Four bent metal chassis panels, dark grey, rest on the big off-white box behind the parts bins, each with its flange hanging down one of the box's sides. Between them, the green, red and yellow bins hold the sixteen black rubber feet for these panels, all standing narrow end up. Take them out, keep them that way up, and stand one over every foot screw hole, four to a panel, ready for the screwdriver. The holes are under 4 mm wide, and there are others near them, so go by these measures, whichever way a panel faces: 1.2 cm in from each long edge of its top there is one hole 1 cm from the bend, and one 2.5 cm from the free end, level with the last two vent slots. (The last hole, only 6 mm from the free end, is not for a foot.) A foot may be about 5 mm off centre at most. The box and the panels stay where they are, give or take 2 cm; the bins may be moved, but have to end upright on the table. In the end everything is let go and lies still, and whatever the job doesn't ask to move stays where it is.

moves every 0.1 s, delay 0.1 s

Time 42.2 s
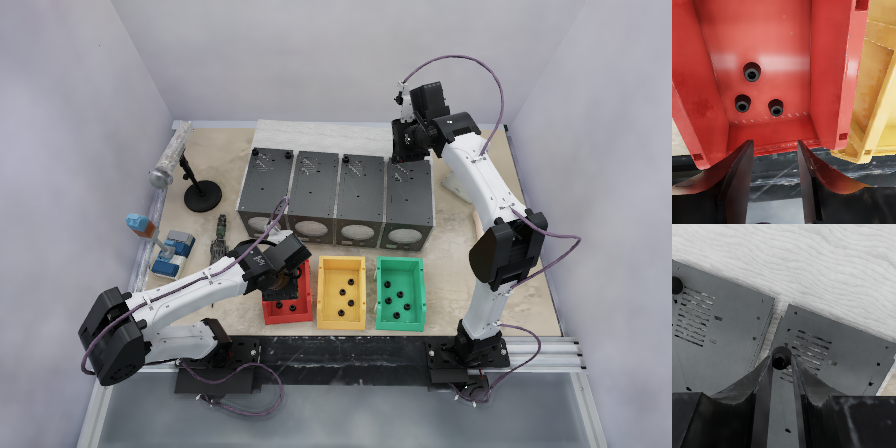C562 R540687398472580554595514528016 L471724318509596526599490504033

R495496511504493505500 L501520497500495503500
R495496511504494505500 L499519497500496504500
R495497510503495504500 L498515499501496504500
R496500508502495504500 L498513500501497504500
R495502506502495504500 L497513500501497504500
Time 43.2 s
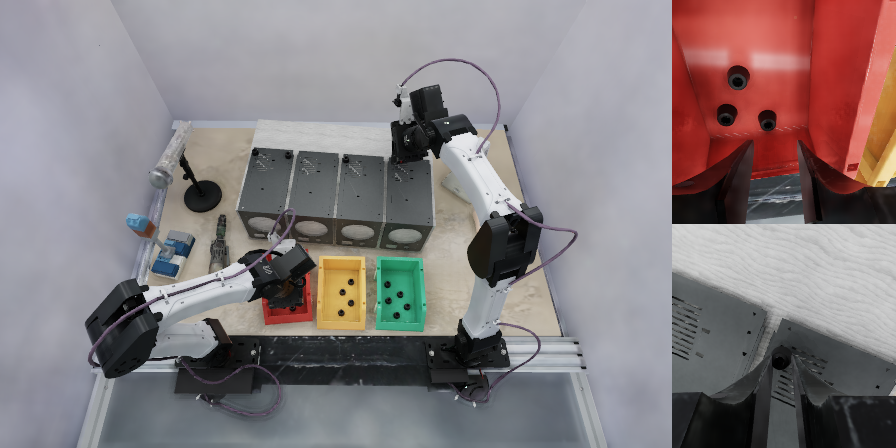C562 R540692401471579554594515530016 L473732316510596525599488507033

R496495503502496504500 L494507500501498505500
R496491503503496504500 L493507500500498506500
R496490503503496504500 L492507500500497506500
R496491503503496504500 L492507500500497506500
R497492502502497503500 L493505500500498505500
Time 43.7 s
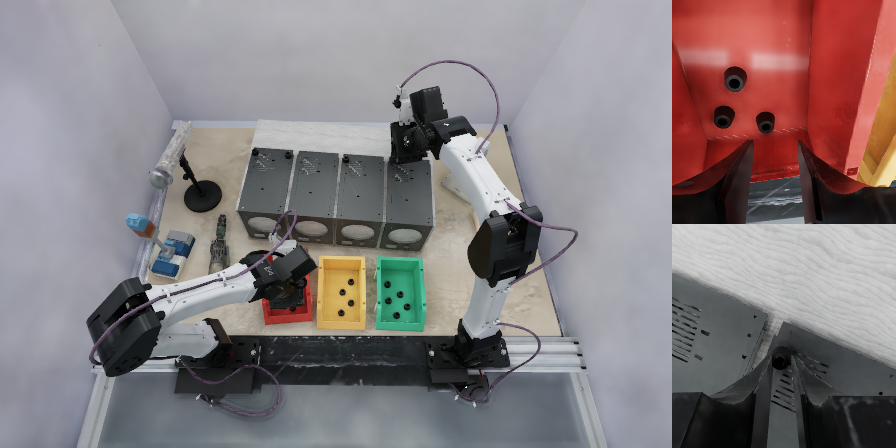C562 R539693402469579553594516532016 L474733316509596525599488507033

R498493501502498502500 L494503499501499504500
R498494500 L495502499
R499494501 L496501498
R500495501 L496501498
R500495500 L497501498
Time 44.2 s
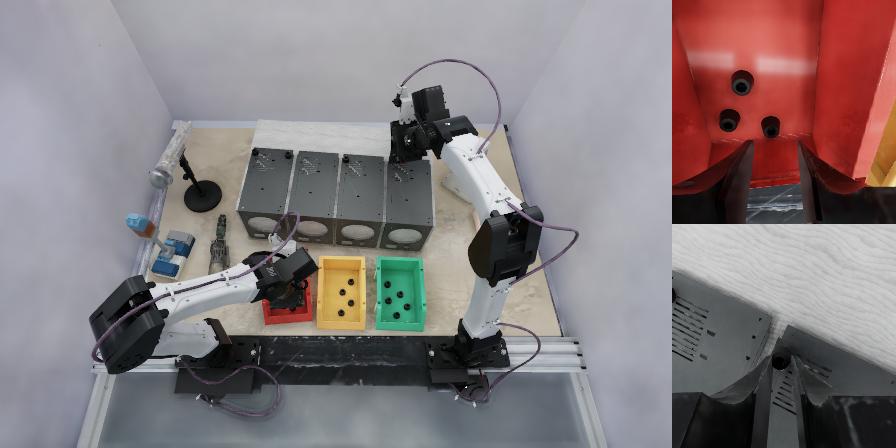C562 R538692402466577553592518534016 L473733317506596527599491509033

R500495500 L498501498
R500495500 L499500499
R500495500 L499500499
R500495500
R500495500
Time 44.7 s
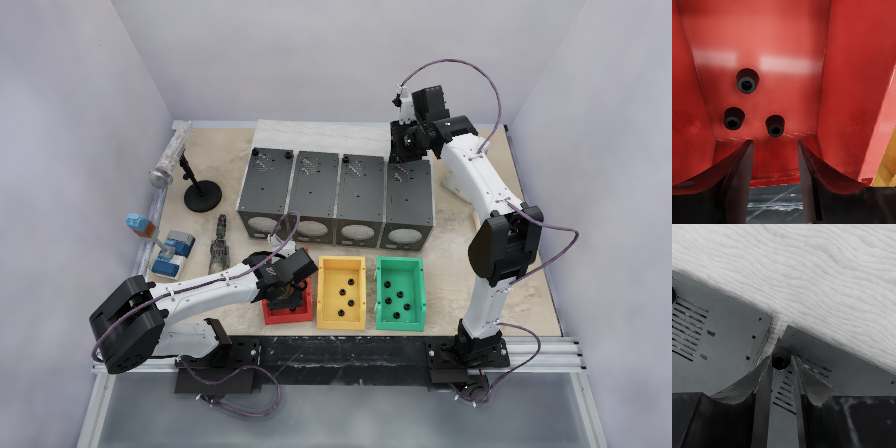C562 R538692402465577553592518534016 L472734316505596527599493509033

R500496500
R500497500
R501498499
hold
hold
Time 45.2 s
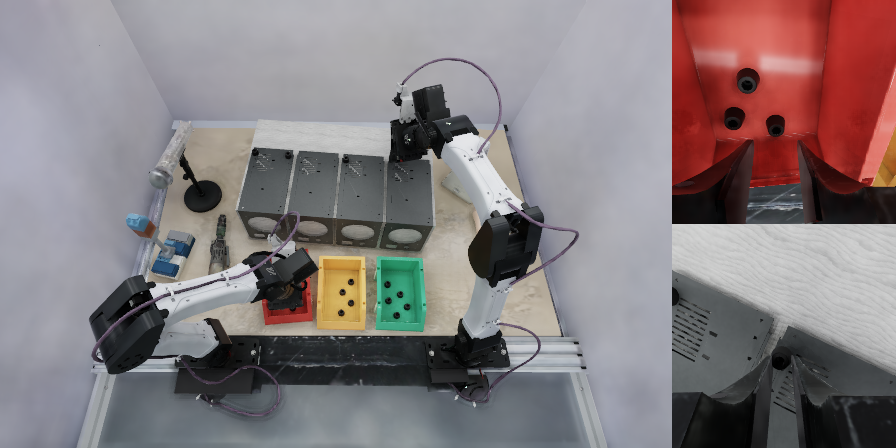C562 R538691402465577554592518534016 L472734316505596526599493509033

hold
hold
R500505501 L502505501
R500507502 L503509501
R500508502 L504509502
R500509501 L506509503
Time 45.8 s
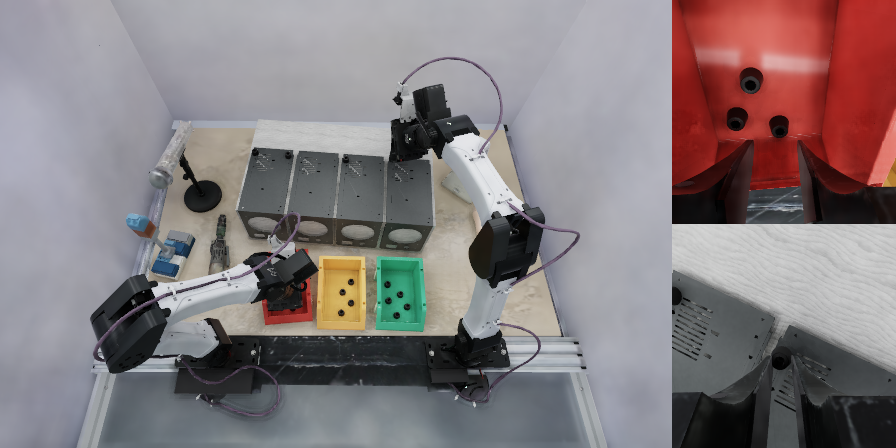C562 R538690402465576554592518534016 L471735315503597525599495509033

R500511501 L509507505501500497500
R500512500 L509508505501500497500
R500513499 L508506504501500497500
R501514498 L507506503501500496500
R501513497 L506506503502500496500
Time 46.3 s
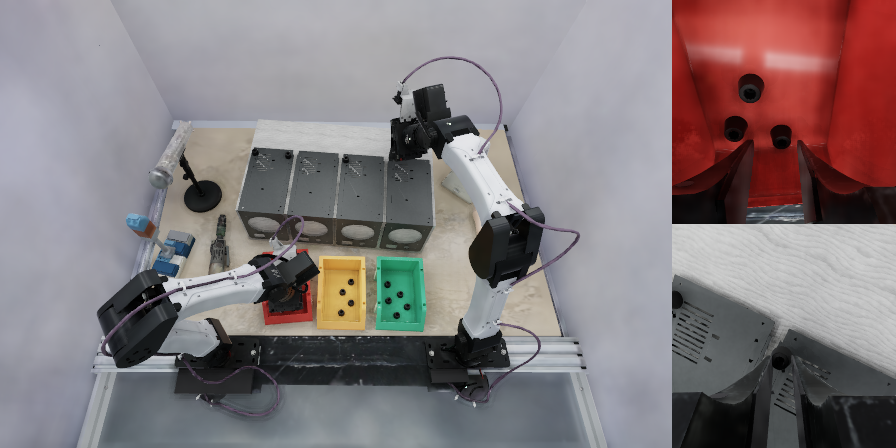C562 R538690403465576555592518535016 L471738315502597525600496509033

R501512497 L506504503501500496500
R501510498 L507501503501500497500
R500506499 L508499504501500497500
R500503500 L508499503501500497500
R500502500 L508499504501500496500
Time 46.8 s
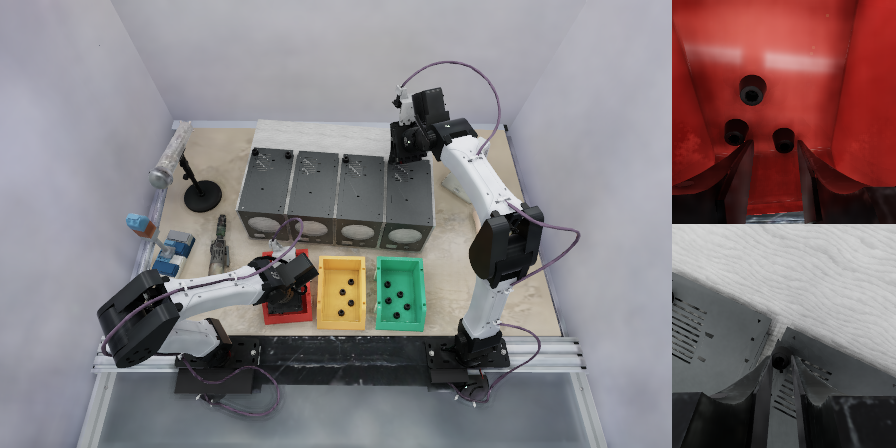C562 R538693402465577554592518534016 L471740315502597525600495509033

L508499504501500497500
L508499504501500497500
L508499503501500497500
L507497504501500497500
L507495504501500497500
L507494504501500497500
L507492504501500497500
L506489504501500497500
L506485504501500497500
L506484503501500497500
L505483503501500497500
L503485502
L502488501
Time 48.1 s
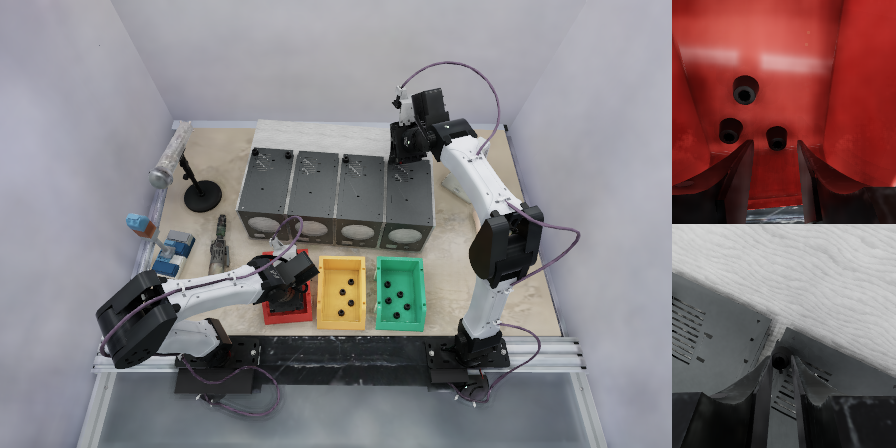C562 R538693402465577554592518534016 L472738316504597526599493509033

L501489501
L501490501
L502490501
L502490501
L502491501
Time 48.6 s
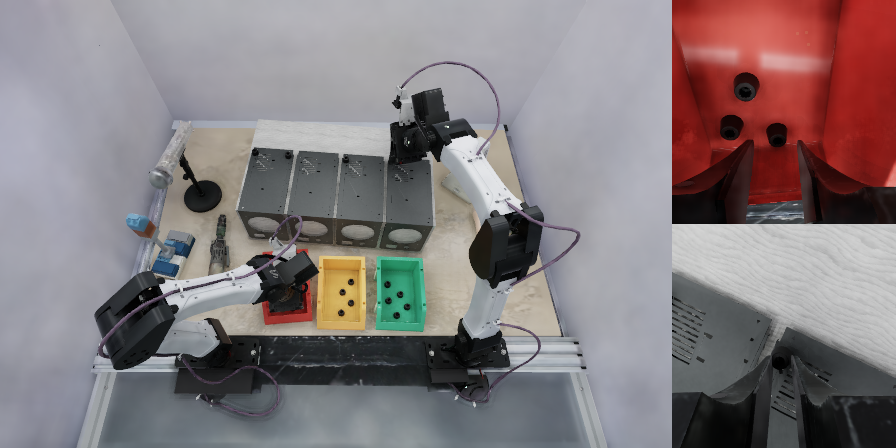C562 R538693402465577554592518534016 L472737316504597525599493509033

L500494501
L499498500
hold
hold
hold
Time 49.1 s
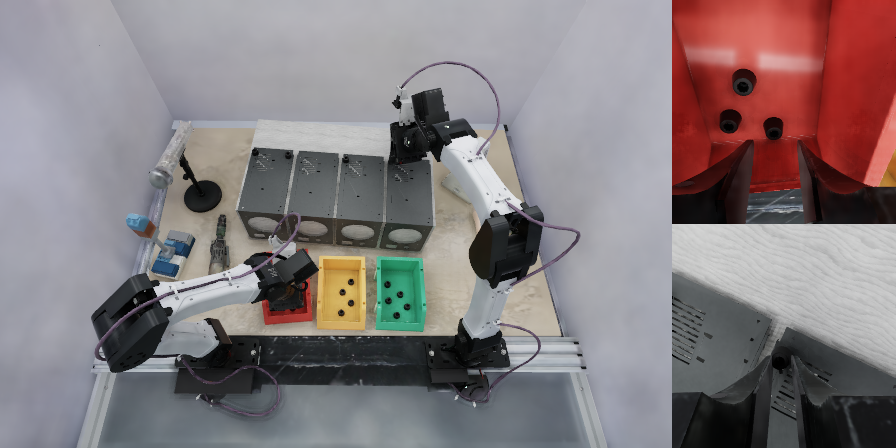C562 R538693402465577554592518534016 L472735316505597525599492509033

hold
L501504502
L502507502
L502508502
L503510502
L503512502
L502512501
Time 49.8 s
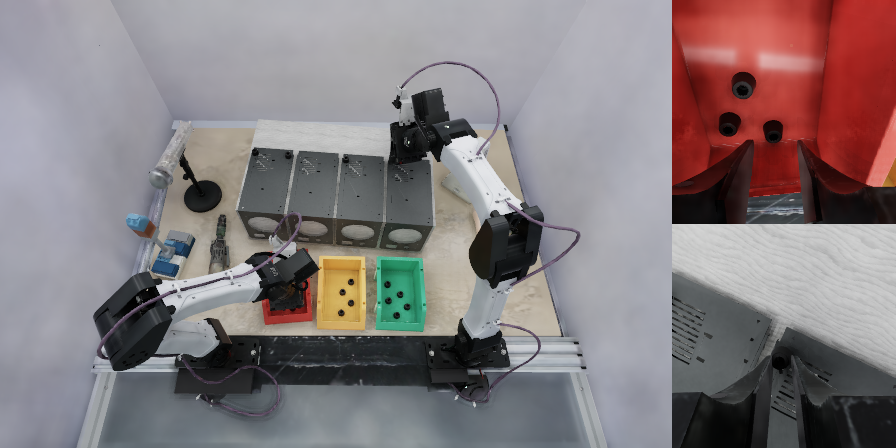C562 R538693402465577554592518534016 L473736316505597525599492509033

L500513500
L497513498
L496513497
L495513496
L496511496
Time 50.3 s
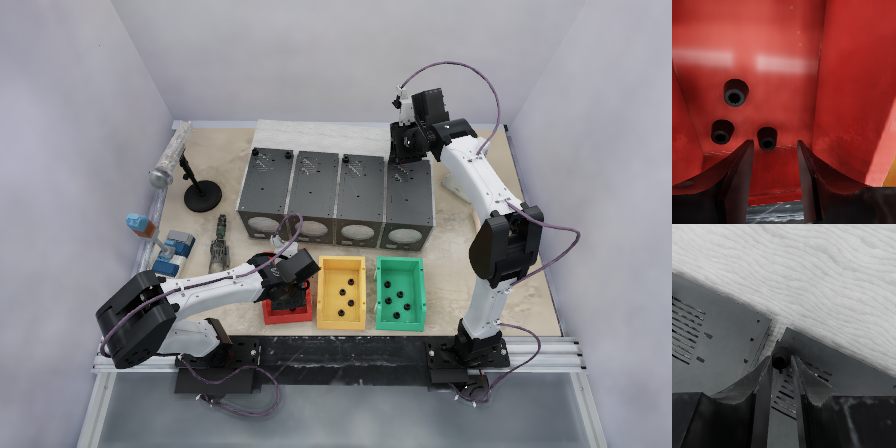C562 R538693402465577554592518534016 L474737317506596526599491509033

L495511496
L495510496
L495510496
L496508497
L498505499
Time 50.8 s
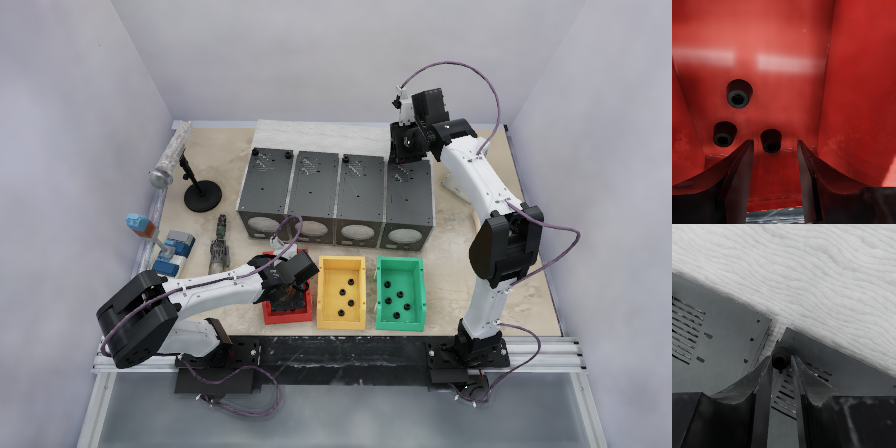C562 R538693402465577554592518534016 L473739316506597526599492509033

L500502500
hold
hold
hold
R500500500500500500522 L500500500500500500478
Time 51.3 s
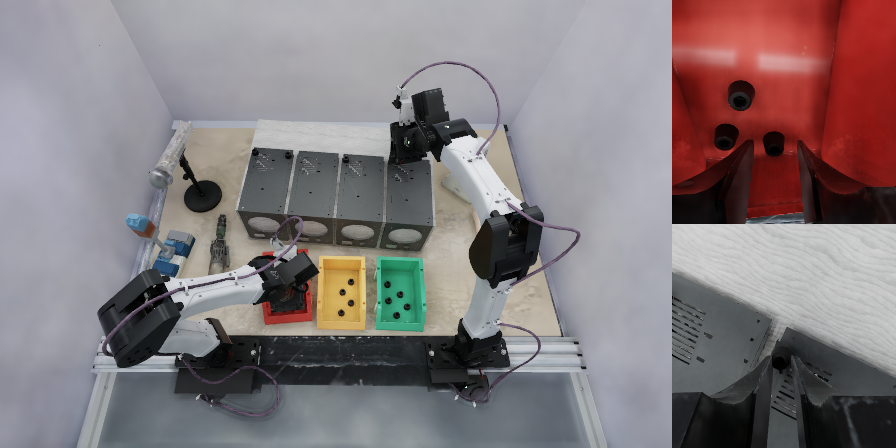C562 R538693402465577554592518534016 L472740316505597525599492509033

R500500500500500500522 L500500500500500500478
R500499500500500500517 L500499500500500500484
L499499500500500500495
R500492497 L499495500500500500495
R500484494500501500500 L498491500500500500495
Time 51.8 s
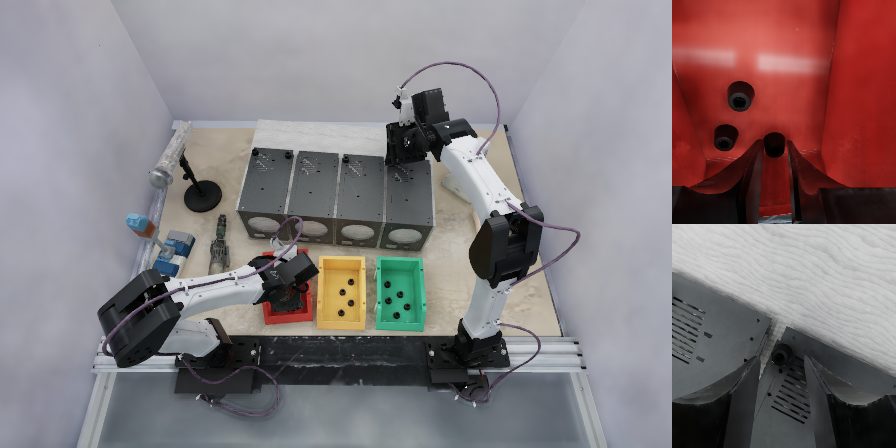C562 R538693402465577554592518534037 L473740316506596526599492509017

R496478483499502499500 L498485500501500500505
R492474474499503498500 L497479501
R489476463499505497500 L498472503
R486477456499505496500 L499466506502501500500
R487482454499507496500 L498462509502502500500
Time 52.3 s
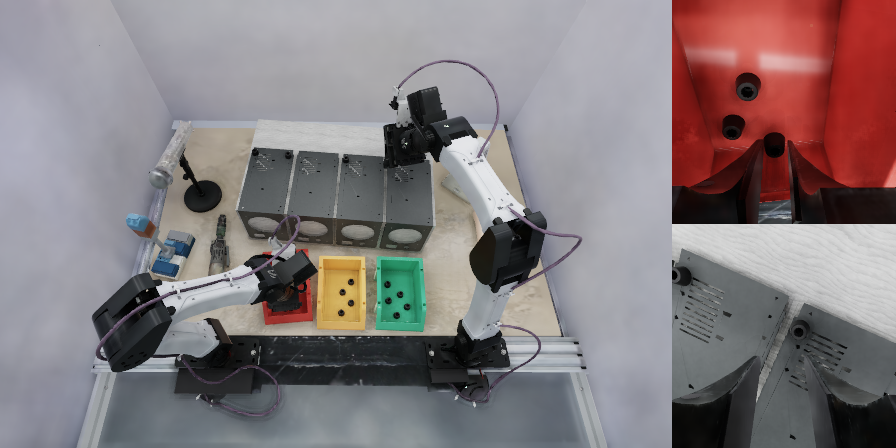C562 R536688395468579553593516533037 L472736316506596526599492508017

R490494452496508495500 L495460510502503500500
R492505453494509494500 L492458513502504501500
R492509454493510494500 L491456515502505501500
R492510454494510494500 L491456518501506501500
R493509454495510494500 L491457519500507501500
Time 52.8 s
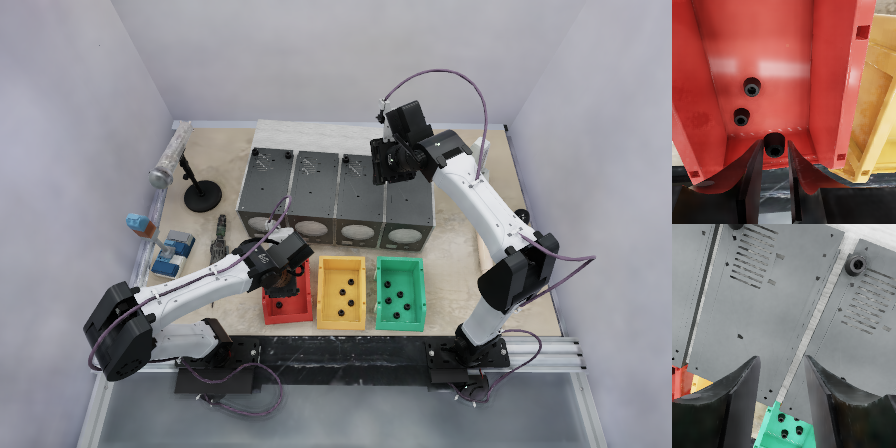C562 R528683378473581552595513529037 L471723322507595529599491506017

R493509455496510494500 L491459520499508501500
R494510456496511494500 L492462520499509501500
R494514458496511494500 L493466520498510502500
R495517458495511494500 L494469520497510502500
R495521459495511494500 L495469520497510502500
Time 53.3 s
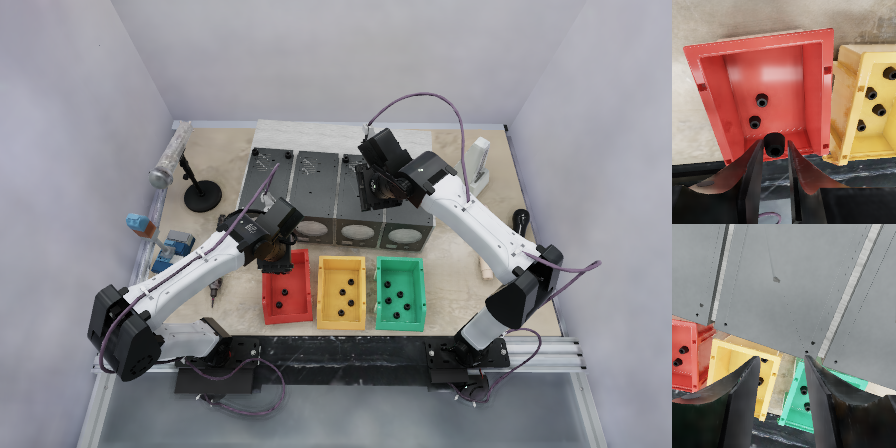C562 R521685361479585549597510524037 L469710332509595530600491500017

R495522460496511494500 L495470520498509501500
R496525461497511494500 L495470520498509501500
R496526463497511495500 L495471519498509500500
R497527465497512495500 L496472519498508500500
R496528467498512495500 L497474519498508500500
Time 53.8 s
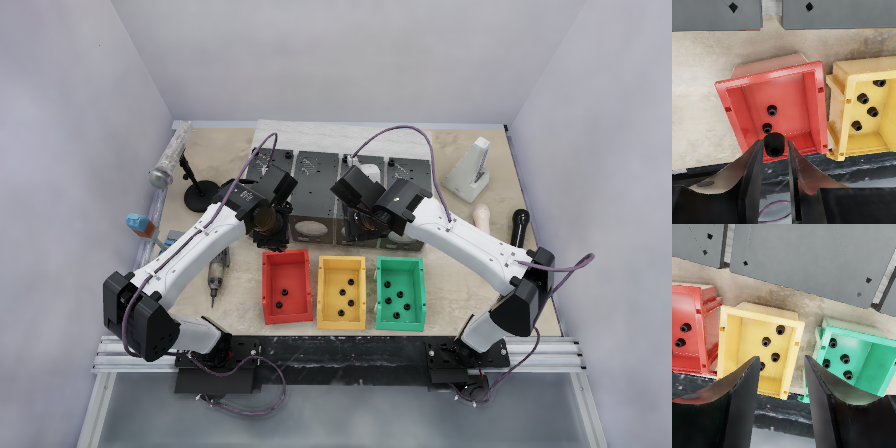C562 R514693345486588545598507518037 L467700343510595528599492492017

R496530468498511495500 L497475517497508500500
R496533469498510495500 L497477517497508500500
R497536471497510494500 L497479516498507500500
R495538473498510494500 L497480516498507500500
R494541474498510494500 L498481517498507500500
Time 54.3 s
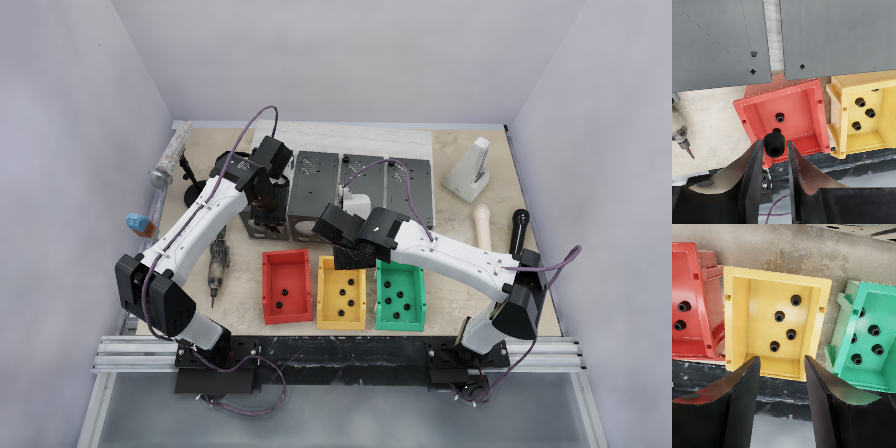C562 R509701331490591541599506511037 L466694352511596526599493485017

R495545474498510494500 L498482518498506499500
R496546476498509495500 L498485519498506499500
R497546478499509496500 L498487518498506499500
R498546481500508496500 L499490516498506499500
R499544484500507497500 L500493512498505499500
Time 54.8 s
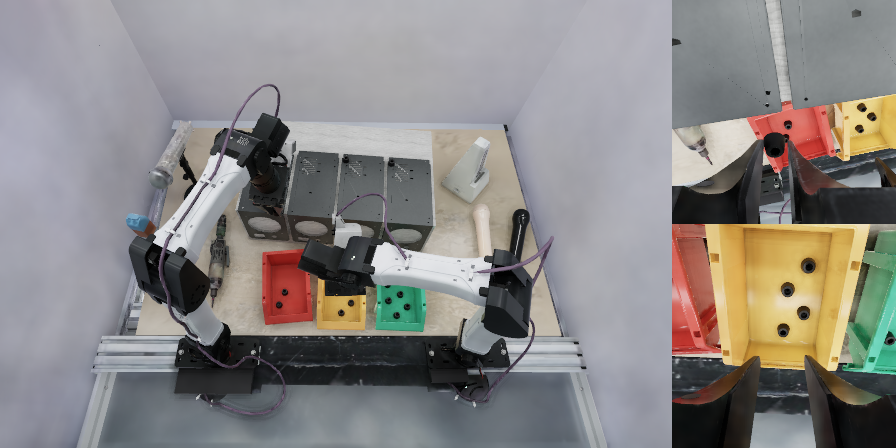C562 R506714319496593536600503504037 L465690362512596524598493480017

R501538489501506497500 L500495507498504499500
R503534493501506497500 L501497504499504499500
R504530496501505497500 L501497503500503498500
R505528497501504497500 L502497503
R506526497501503496500 L502498503
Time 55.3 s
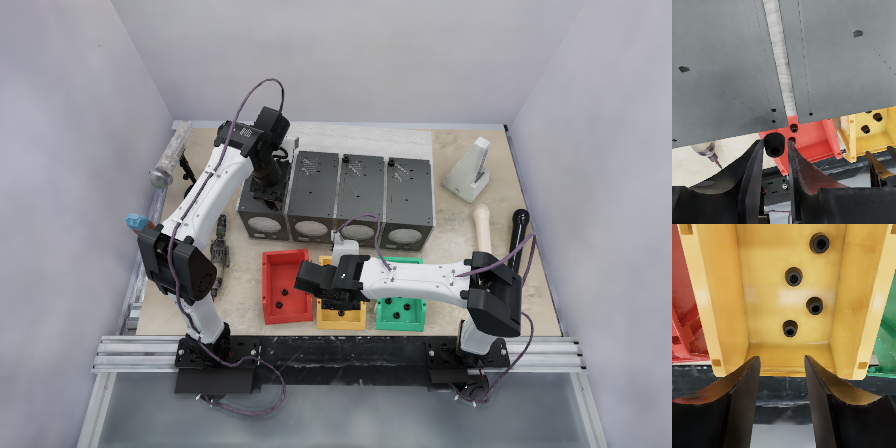C562 R504724314497594535600503499037 L465691365512597522597494475017

R507522497501502496500 L502498503
R507521497501502496500 L503500503
R509521498501501495500 L503501504
R510522498501501495500 L503503504
R510523498501501495500 L503504503
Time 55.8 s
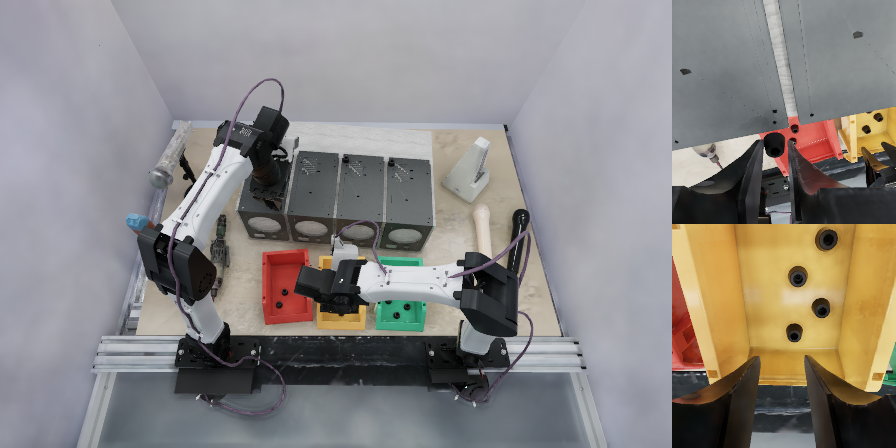C562 R503728314497594535600504498037 L465691365512597522597494475017

R511521498501501495500 L503504503
R510518499501501495500 L503502502
R510515499501501495500 L503500503
R510514499501501494500 L503500502
R511514499501501494500 L502500502
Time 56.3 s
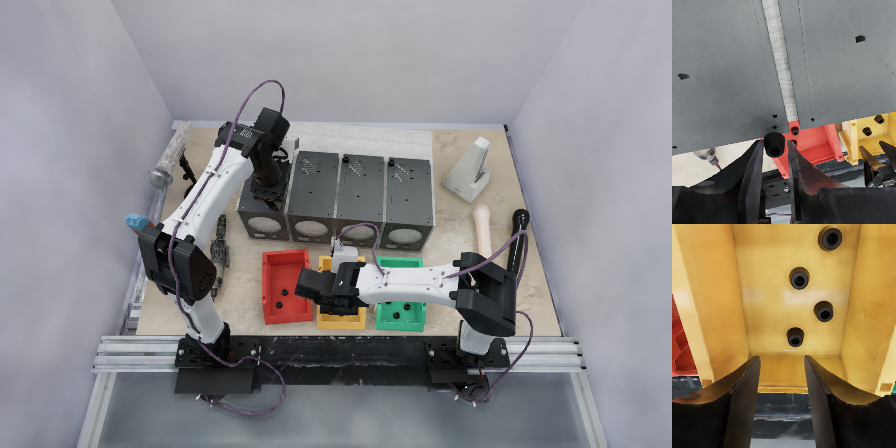C562 R503730313496594535600505498037 L465692366512597522597494475017

R512514499501501494500 L502500502
R511512499501501495500 L502500502
R508506501501501496500
R503502502
R501500502
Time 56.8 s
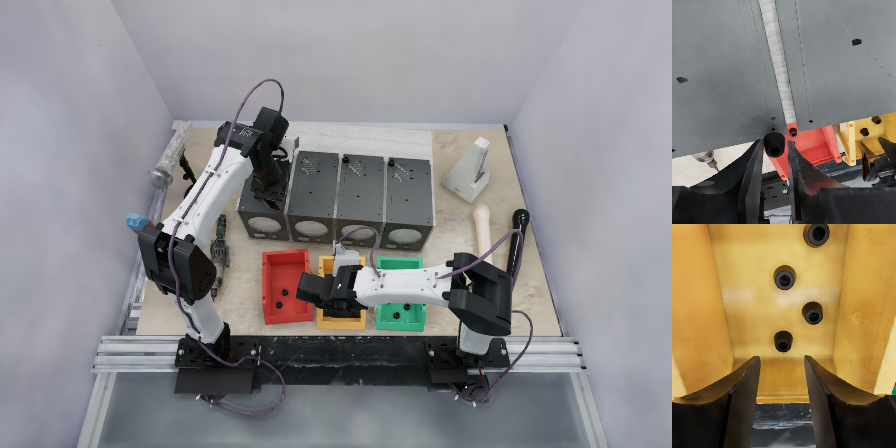C562 R506734313501594535600500497037 L466692366514597522596492475017

R501499501
R501498501
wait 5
R499498500
R498498500
R498498500
R498498500
R497498500
